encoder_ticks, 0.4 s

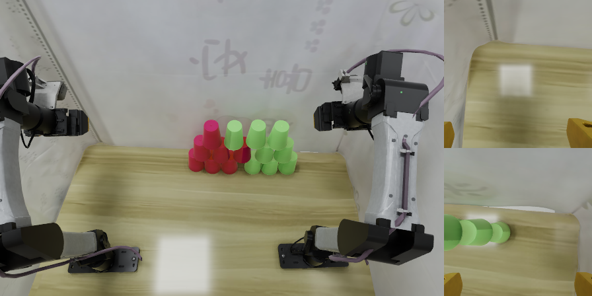R joints -12 75 98 -84 -8 -12, 272 -341 312, 49 4 -87, 5 -100 -2, 75. L joints 13 76 98 -84 7 11, 271 355 310, 49 0 -87, 2 -100 1, 74. Camera -155 -40 860, 54 -1 -84, -2 -100 0
1915,2907,3161,1095,1962,1914,75,2201,2913,3163,1094,2125,2171,74

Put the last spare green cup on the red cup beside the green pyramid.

1910,2907,3160,1100,1972,1922,76,2201,2913,3163,1094,2125,2171,75
